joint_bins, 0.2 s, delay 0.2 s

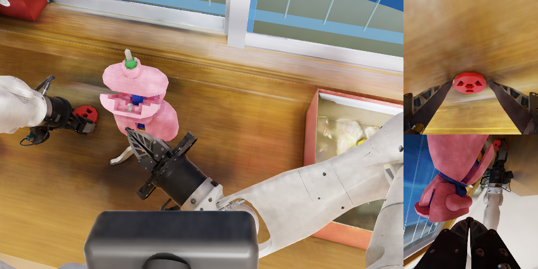R joints -12 -59 -39 -125 -153 3 69, 330 111 267, 65 73 19, -57 64 -51, 0. L joints -17 -54 81 -75 64 1 18, 520 308 15, 43 -26 -87, 52 85 1, 82. Camera 0 -25 854, 49 2 -87, 2 -100 -1

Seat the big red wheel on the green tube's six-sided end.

128 128 128 128 128 128 128 0 128 128 128 128 128 128 127 242
